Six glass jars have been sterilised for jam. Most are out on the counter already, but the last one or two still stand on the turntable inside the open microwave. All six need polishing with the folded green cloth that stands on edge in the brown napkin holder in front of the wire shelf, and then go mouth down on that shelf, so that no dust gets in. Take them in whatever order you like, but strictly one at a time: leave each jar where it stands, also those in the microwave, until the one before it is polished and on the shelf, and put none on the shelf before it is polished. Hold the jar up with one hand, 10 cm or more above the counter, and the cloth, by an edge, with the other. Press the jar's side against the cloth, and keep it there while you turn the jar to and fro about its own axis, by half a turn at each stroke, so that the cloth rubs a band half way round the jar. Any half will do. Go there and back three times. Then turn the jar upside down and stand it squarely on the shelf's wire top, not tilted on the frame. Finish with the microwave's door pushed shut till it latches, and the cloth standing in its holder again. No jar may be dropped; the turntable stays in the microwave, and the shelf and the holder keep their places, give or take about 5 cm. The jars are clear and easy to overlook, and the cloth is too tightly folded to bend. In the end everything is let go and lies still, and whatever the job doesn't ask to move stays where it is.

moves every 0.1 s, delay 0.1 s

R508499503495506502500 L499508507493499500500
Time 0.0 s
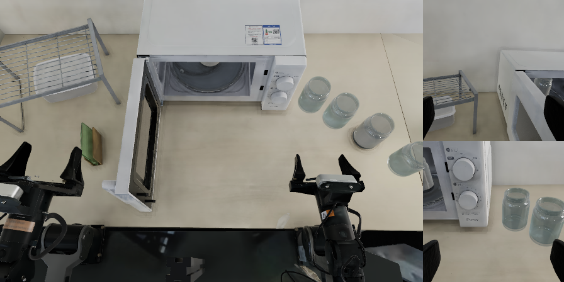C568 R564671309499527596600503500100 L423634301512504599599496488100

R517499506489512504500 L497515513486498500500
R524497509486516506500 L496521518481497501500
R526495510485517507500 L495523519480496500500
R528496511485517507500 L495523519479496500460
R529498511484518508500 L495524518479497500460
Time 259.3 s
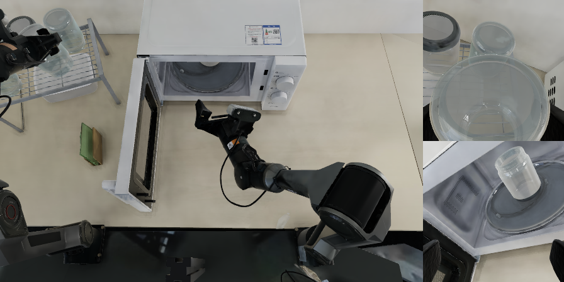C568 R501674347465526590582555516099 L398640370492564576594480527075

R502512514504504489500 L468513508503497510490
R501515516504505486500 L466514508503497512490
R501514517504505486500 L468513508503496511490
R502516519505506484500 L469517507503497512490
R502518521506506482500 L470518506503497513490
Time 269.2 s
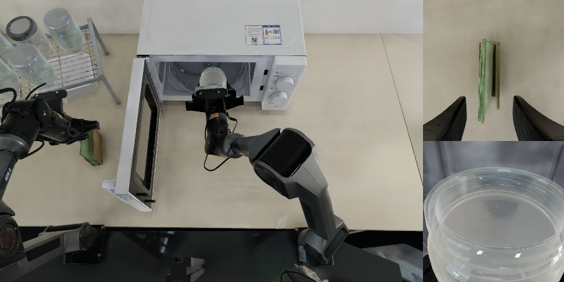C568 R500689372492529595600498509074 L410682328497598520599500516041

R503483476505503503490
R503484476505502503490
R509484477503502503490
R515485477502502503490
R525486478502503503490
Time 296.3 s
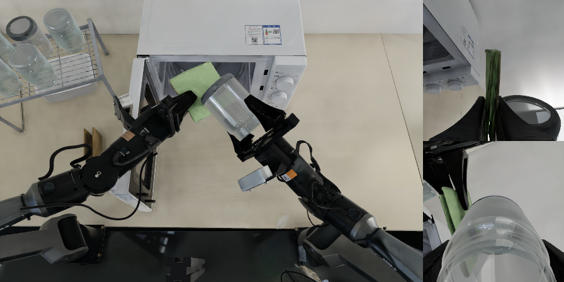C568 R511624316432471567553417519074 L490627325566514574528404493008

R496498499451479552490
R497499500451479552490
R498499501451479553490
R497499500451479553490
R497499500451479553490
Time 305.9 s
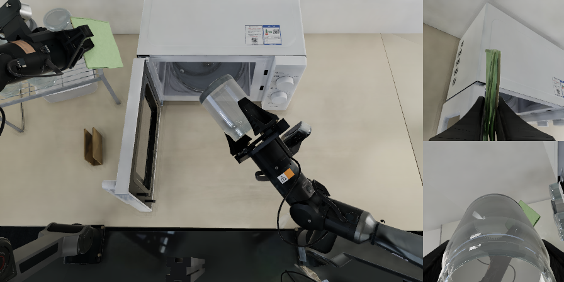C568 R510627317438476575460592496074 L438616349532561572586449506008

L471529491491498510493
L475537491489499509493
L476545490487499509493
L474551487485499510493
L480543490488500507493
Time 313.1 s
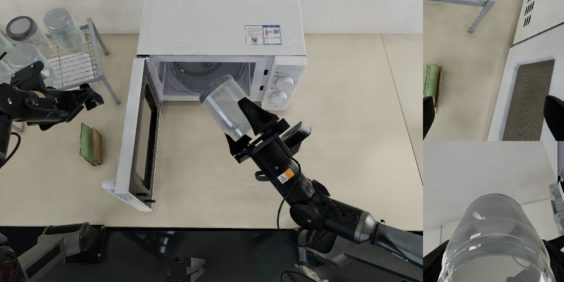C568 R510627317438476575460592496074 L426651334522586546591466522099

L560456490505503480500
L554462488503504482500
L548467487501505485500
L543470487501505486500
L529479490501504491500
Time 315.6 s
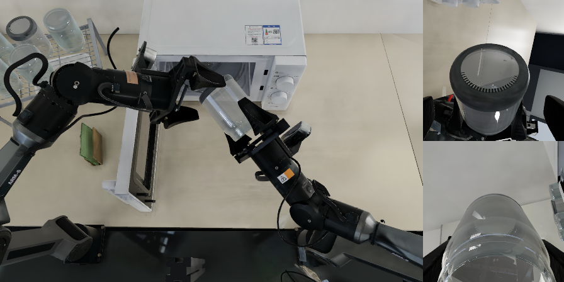C568 R510627317438476575460592496074 L500619320585551517549414514099

L514506502
L514505502
L511504501
L509504501
L508503501
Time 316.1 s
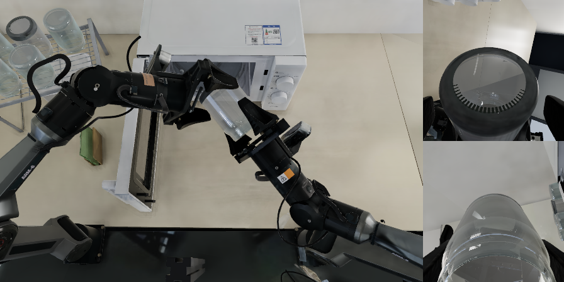C568 R510627317438476575460592496074 L505622321585550516548414515099

L509503501
L509503501
L508503501
L505501500
L503499499
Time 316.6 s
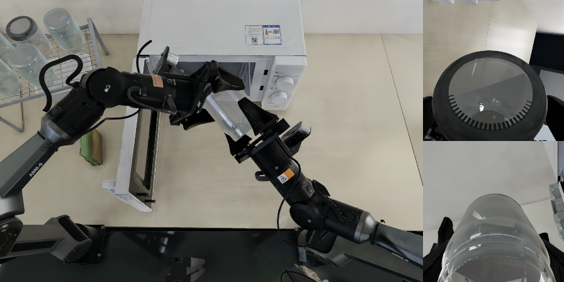C568 R510627317438476575460592496074 L508624321585551516548414515099

L502498499
L502498499
L502498499
L502498499500500500492
L501498499500500499492
L500498500500500499495
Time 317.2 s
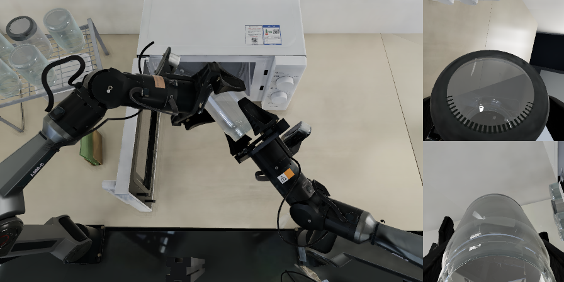C568 R510627317438476575460592496074 L509625321585551516549414515094

L500498500
hold
hold
L500498500501500500460
L500499500501500500460
L500499500500500500460
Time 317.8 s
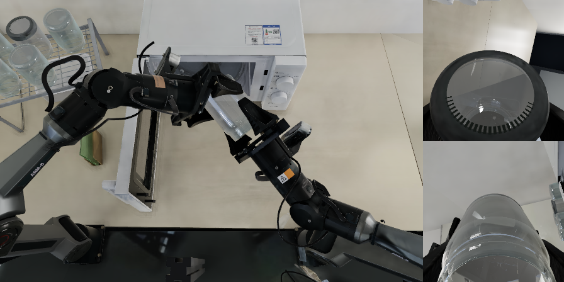C568 R510627317438476575460591496074 L509625321585551517549414515075

L500499500500500500460
L500499500500500500460
L500499500500500500460
hold
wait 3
R500501500500500500527
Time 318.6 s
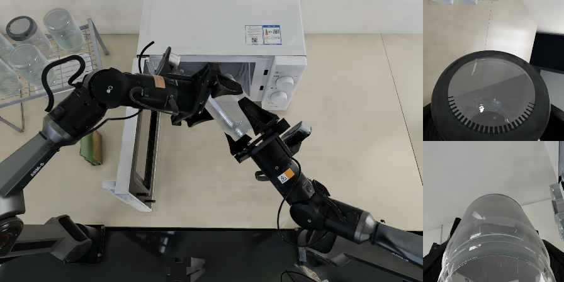C568 R511627317438476575460591496074 L509624321585551517549414515074

R500501500500500500527
R500501500500500500522
R499504500
R499504500 L500498499
R499504500 L500498499
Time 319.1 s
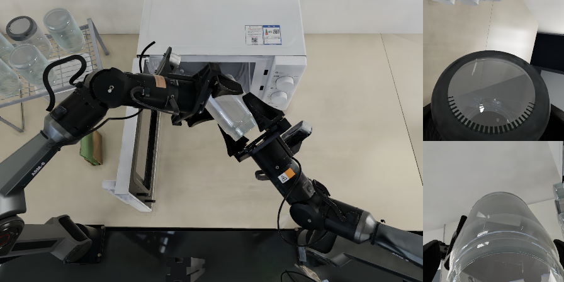C568 R511625317439474575459591497099 L509625322584551517549414515075

R499504500 L500498499
R507506491 L490495510
R515508482 L481492520502499500490
R518509485499501496500 L471492527505496504490
R517509492499503493500 L466494530508493507490
R512509497498502492500 L470497525508494508490
R508511502498502489500 L467498523508493510490
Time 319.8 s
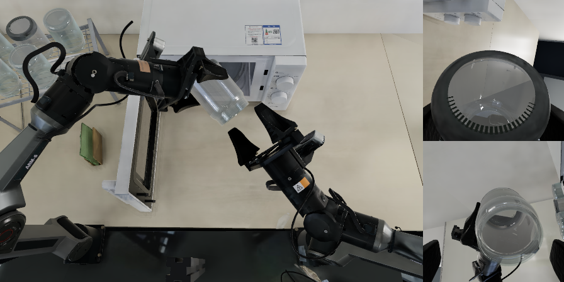C568 R516626312439475575460592499099 L501622329581553522552415513075

R507513507497502487500 L464497523509492510490
R507512509498503486500 L462496522509491510490
R508510509498504486500 L460495522509490510490
R509509508499504486500 L458493521510490511490
R510509508499504487500 L458493520510491511490
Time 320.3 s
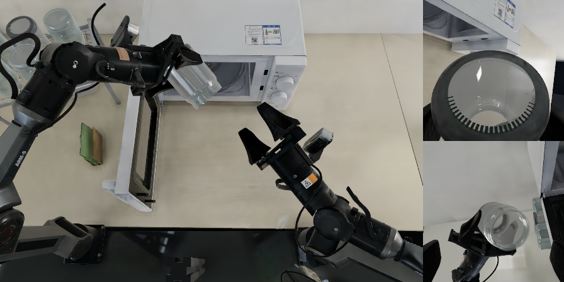C568 R520630314439487578476597498099 L487623339570561537563423510075

R512510508497504487500 L457493520510491511490
R513510508497504487500 L457494520510490511490
R512509507498504487500 L458494519510491511490
R513509506497504487500 L457495519510491512490
R514508505497504487500 L456495519510491512490
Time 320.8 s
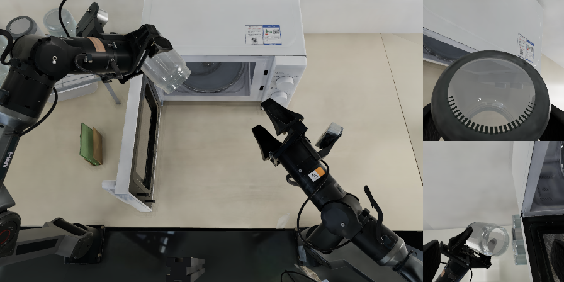C568 R526633318444499583494600497099 L472622347555566552573432510075

R514508504497504488500 L457495518509491512490
R514508504497504488500 L456495518509491513490
R514507504497505488500 L456495519510490513490
R514507503497505487500 L457496518510491513490
R515506502497505487500 L457498520510491513490
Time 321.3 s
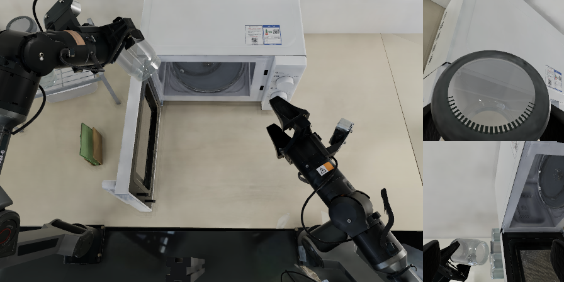C568 R532636321450511586511599493099 L456622355536568563582445513075

R516507502496505487500 L456501521510491513490
R516506502496506488500 L456504521509491513490
R517506502496506488500 L457507521508491514490
R518506502496506488500 L458510522508492514490
R519506502497506488500 L459512523508492514490
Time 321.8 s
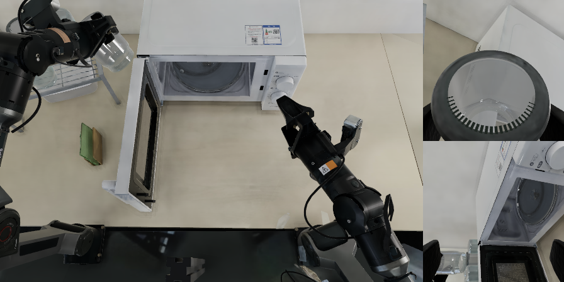C568 R539639322459523588527595488099 L440625363517567572589458518075

R514504501497504491500 L470509517506494511490
R514504501497504491500 L471512517505495511490
R516503501497504490500 L468516519505494511490
R519505501496505489500 L463520522505493513490
R514504501497504491500 L471515518504495510490
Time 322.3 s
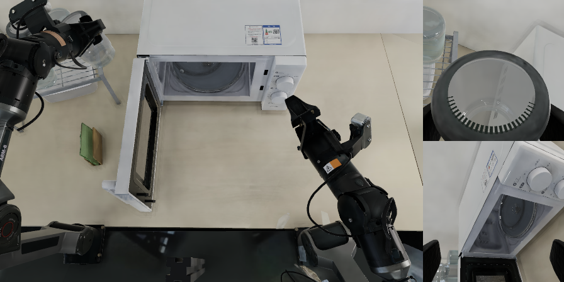C568 R545640322469531590539590482099 L428631369501564577593471523075

R514504500497503491500 L472516517504496510490
R516505501496504490500 L470518517504496511490
R520505501496505488500 L465521519505495512490
R514504501496504491500 L473516515504497510490
R517505501495504489500 L473517514503498510490
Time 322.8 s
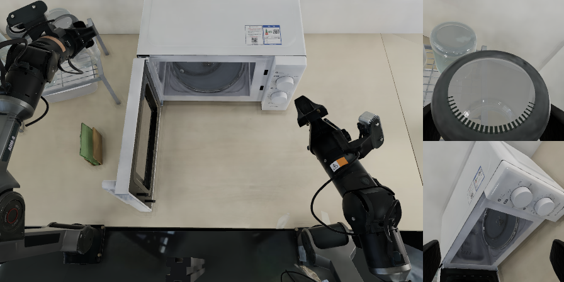C568 R552641322479537590549584477099 L416640375487560579594483528075

R521506501494505488500 L471519515503498511490
R521506501494505488500 L472519514504498510490
R525507500494505486500 L473523513503499511490
R527507500493506485500 L476523511502501511490
R521505500494504488500 L483516508502501509490
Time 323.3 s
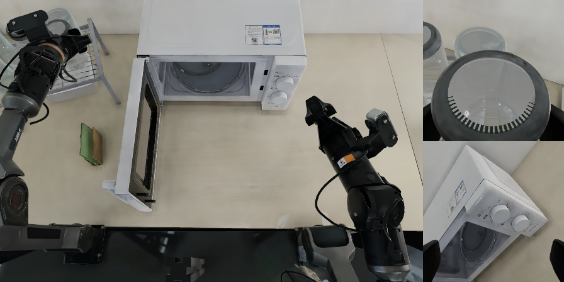C568 R560642322492544589560574469099 L406649380477556580595495531075

R511504500496502493500 L490517505501501505490
R505503500497501497500 L496518503
R502503500 L498519502
R501503501 L498514501
R500503501 L498512500
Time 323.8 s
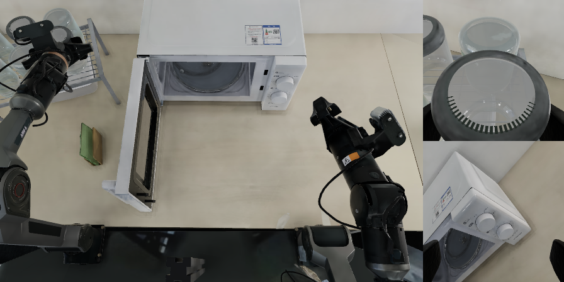C568 R564642322498547588565568465099 L403656382474554580595500531075

R500502501 L498511500
R500502500 L498512500
L497512500
L497512499
L497512499
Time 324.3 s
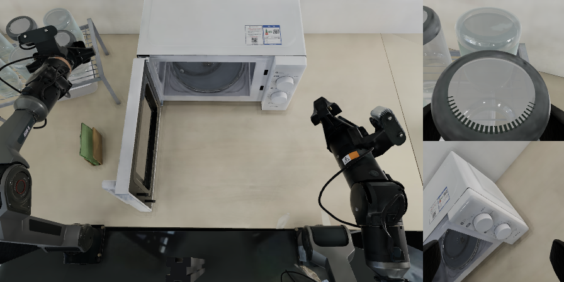C568 R564643322499549587564567463099 L403660382475553581595500530075

L497511499
L497509499
L497506499
L497504498
L497504498
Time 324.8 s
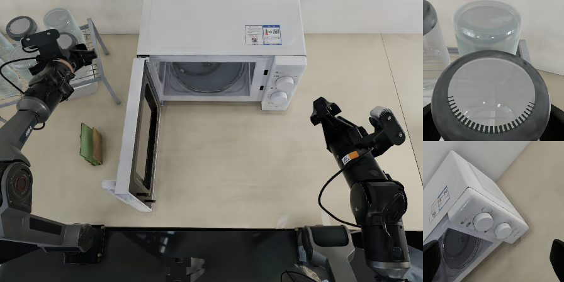C568 R564643322498549587564567464099 L403662382475553581595499530075

L497504498
L497504498
L497503498
L497503498
L498503498
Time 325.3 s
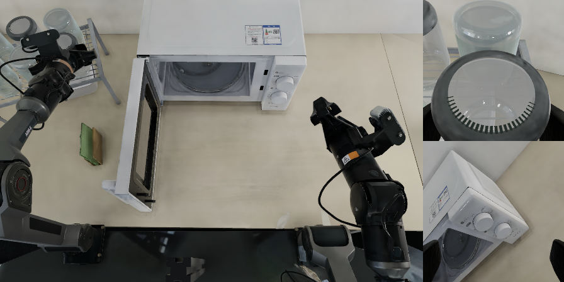C568 R564643322498549587564567464099 L403662382475552581596500529075

L498503498
L498503498
L498502498
L498502498
L499502499
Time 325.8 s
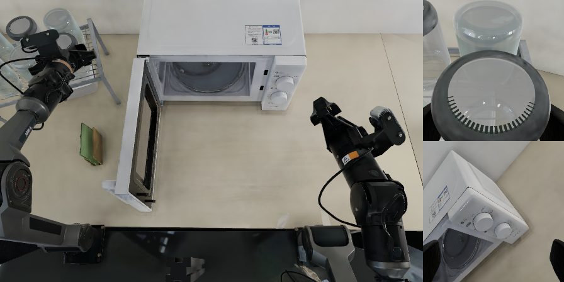C568 R564643322498549587564567464099 L403662382475552581596499529075

L499502499
L499502499
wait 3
L500501500499500500516
L500501500499500500516
L500501500500500500513
L501498501
L501497502
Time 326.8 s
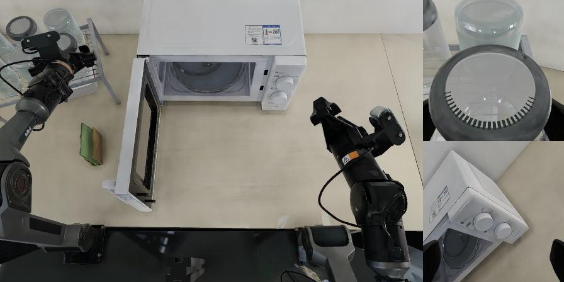C568 R564643322498549587564567464099 L402663382475554581596501529089

L501497502
L505490490
L509483478
L511478469
L514476466
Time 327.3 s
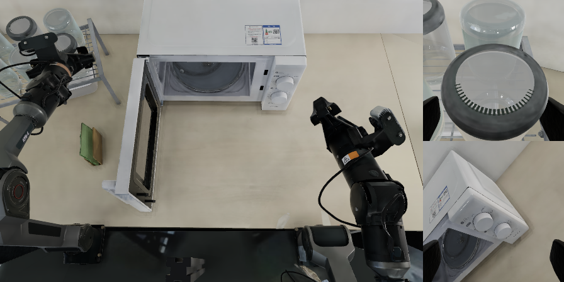C568 R564643322498549587564567463099 L403660378475553581595500530089

L517478464499502498500
L518481463499503495500
L523488463498505491460
L528494463497507488460
L525498471498507490460
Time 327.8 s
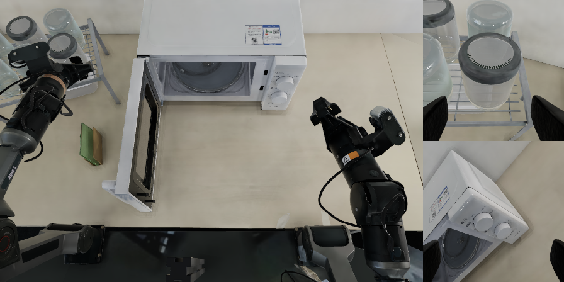C568 R564643322498549587564567463099 L409652363479556580596495529065

L526500471497507490460
L528501469497508489460
L526501471498508490475
L528502469498509488495
L529502468497509487500
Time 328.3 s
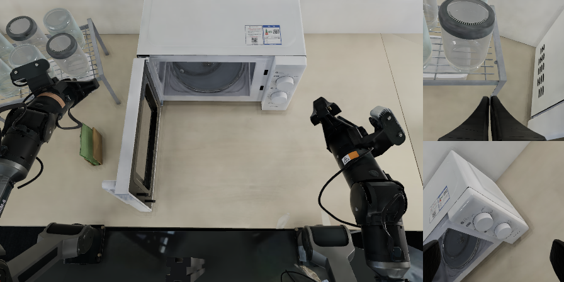C568 R564643322498549587564567463099 L418653350495561579596481521000

L528502468497509488500
L528503467497510487500
L529505466497510486500
L527505469498510487500
L526506469498510487500
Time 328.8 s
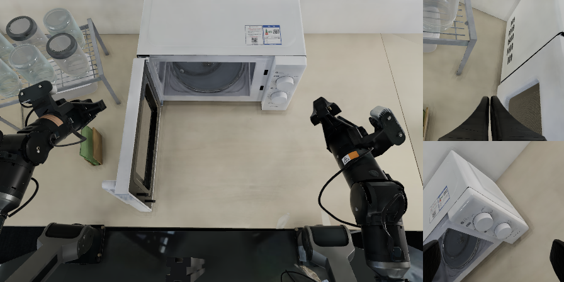C568 R564643322498549587564567463099 L429654336516565574593465510000

L526508468498510487500
L525508470498509488500
L526510470499509487500
L526513470499510487500
L521511477499508490500
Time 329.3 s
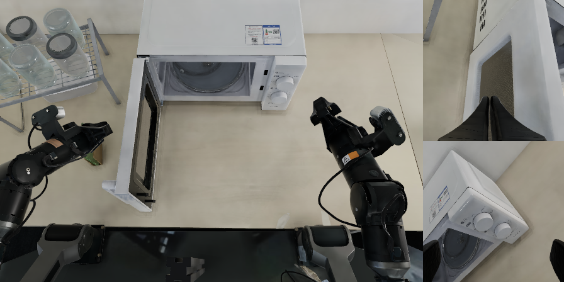C568 R564643322498549587564567463099 L438658323537563568586449501000

L522505487499510494500
L523500495498511497500
L525498498500511498500
L528497498501511498500
L533497497503511496500
